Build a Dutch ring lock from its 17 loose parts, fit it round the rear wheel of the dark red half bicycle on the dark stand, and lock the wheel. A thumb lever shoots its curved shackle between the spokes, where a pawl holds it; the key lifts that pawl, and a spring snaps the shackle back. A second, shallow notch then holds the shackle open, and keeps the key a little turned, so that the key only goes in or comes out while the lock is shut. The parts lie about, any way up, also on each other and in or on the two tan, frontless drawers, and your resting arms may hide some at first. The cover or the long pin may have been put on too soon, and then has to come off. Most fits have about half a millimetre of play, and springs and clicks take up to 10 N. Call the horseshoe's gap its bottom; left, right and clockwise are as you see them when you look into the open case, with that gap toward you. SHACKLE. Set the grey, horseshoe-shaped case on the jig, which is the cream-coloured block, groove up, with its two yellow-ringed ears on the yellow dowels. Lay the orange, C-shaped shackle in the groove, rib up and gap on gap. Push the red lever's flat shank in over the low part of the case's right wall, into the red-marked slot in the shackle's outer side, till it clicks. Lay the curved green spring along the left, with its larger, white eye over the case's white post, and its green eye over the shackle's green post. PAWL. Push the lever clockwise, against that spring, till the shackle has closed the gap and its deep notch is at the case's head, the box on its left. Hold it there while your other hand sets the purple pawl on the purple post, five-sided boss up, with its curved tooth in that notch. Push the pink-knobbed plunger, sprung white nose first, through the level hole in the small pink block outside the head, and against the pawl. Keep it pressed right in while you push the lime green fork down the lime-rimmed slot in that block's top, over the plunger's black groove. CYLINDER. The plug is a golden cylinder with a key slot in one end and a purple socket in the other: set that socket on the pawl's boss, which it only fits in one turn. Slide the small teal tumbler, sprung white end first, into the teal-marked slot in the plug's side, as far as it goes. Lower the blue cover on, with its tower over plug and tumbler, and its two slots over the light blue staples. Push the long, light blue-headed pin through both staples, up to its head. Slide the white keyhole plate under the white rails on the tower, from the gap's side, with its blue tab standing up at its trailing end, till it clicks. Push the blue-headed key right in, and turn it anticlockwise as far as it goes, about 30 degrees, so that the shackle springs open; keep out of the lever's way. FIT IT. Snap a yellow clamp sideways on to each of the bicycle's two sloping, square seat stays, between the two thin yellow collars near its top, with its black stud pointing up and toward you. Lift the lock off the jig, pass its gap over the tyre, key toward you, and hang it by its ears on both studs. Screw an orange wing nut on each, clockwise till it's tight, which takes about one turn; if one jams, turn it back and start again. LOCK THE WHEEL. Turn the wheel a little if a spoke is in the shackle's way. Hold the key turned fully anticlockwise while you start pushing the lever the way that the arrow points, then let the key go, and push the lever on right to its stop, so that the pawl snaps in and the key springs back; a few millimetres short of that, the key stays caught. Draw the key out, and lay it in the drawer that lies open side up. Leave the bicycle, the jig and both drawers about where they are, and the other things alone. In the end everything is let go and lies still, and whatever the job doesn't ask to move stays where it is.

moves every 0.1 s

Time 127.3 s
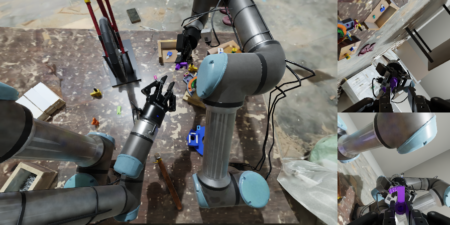C569 R510608333466497406459410518021 L502607316534503594425440529031

L507503494
L504501497
L502500498
hold
hold
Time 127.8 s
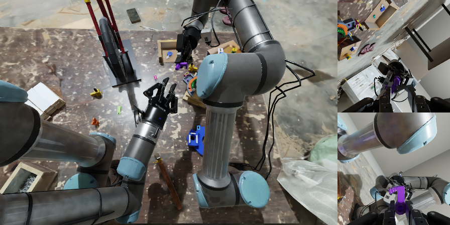C569 R510608333466497406459410518021 L503607315534503594426439528031

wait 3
L502501507
L505501513
L510501526
L514501537499499499500
L515501540
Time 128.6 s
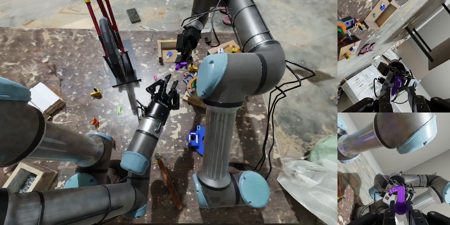C569 R510608333466497406459410518021 L505608320533503594426439528031

L515502541
L512502535
L510501529
L507501523
L506501519
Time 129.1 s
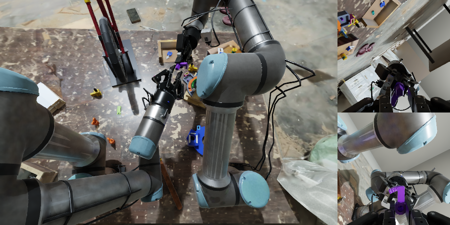C569 R510608333466497406459410518021 L509608330533504594425440528031

L504501514
L502500509
L501500505
L500500503
hold
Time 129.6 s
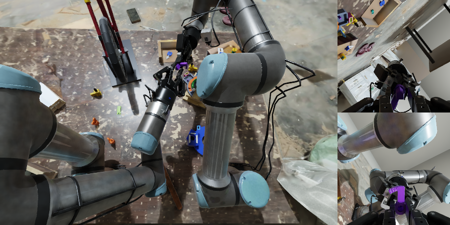C569 R510608333466497406459410518021 L510608332533504594425440528031

hold
hold
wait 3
L500500500500500500468
L500500500500500500468
L500500500500500500468
